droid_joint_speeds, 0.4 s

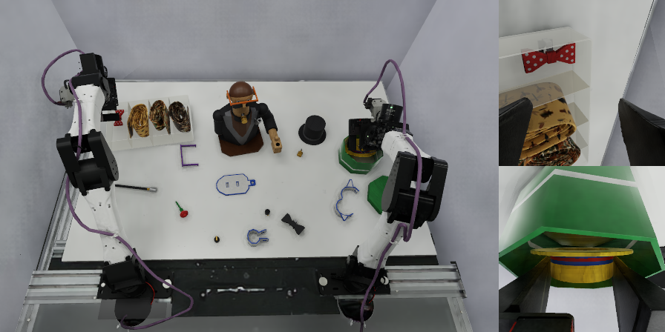R joints -15 105 69 -15 -11 -14, 440 -396 59, 64 2 -77, -5 100 -1, 70. L joints 13 134 126 -50 -13 -87, 567 443 110, 44 34 -83, 85 14 51, 85. Camera -170 17 962, 50 -3 -87, -2 -100 3

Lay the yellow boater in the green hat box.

[0.00, 0.00, 0.00, 0.00, 0.00, 0.00, 0.69, 0.00, 0.00, 0.00, 0.00, 0.00, 0.00, 0.06]
